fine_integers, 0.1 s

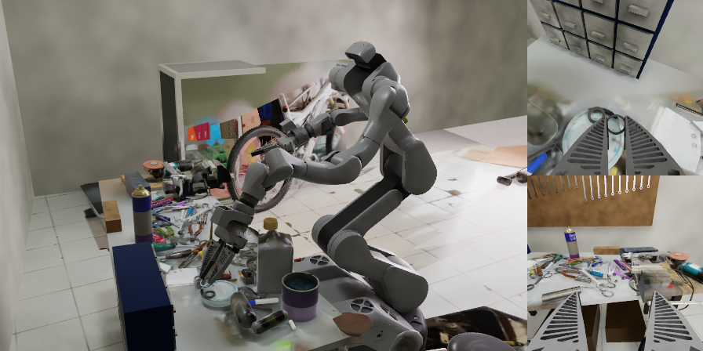R 335 -265 180, 92 -2 -38, -2 -100 0, 119. L 736 415 69, 58 21 -79, 44 -90 8, 27. Camera 1030 1679 855, -33 -88 -34, -94 35 0
33484,-26516,17951,26056,-287,17395,11854,73557,41498,6930,-28232,-6943,-9887,2702

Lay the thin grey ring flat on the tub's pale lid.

33484,-26517,17950,26056,-287,17395,11854,73579,41964,6438,-28278,-6841,-9903,1618
